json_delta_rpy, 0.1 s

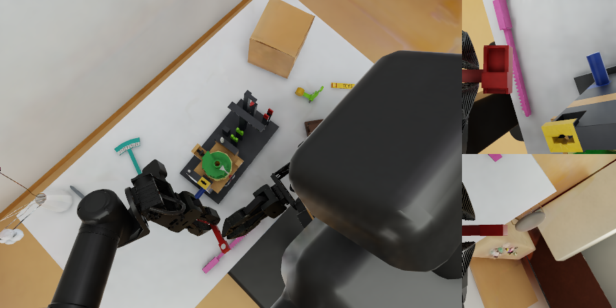R 122 152 190, 13 96 -25, 49 16 86, 24. L 163 165 175, -50 -16 -85, -13 -96 26, 14. Camera 140 119 1049, 14 -14 -98, -70 -71 0

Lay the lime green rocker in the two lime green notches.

{"right": {"position": {"x": 0.4, "y": 1.7, "z": -0.3}, "grip": 0.26}, "left": {"grip": 0.00}}
